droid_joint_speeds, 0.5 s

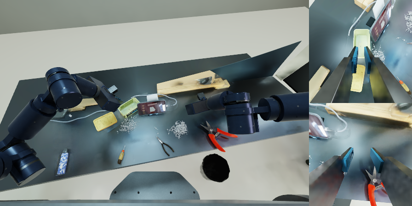R joints 164 -69 -11 107 43 -74 -101, 526 -203 108, 44 9 -89, 28 -96 4, 35. L joints -114 -87 138 -107 -20 91 -6, 548 170 130, 31 -37 -88, -76 -64 0, 13. Torso joints 555. Base. Head 0 57. Camera 157 -1 720, 54 0 -84, 0 -100 0

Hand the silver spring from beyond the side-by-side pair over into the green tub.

[-0.19, -0.67, 0.13, -0.86, 0.26, 0.08, -0.82, 0.63, 0.00, 0.00, 0.00, 0.00, 0.00, 0.00, 0.00, 0.87, 0.000, 0.000, 0.000, -0.002, 0.00, 0.00]
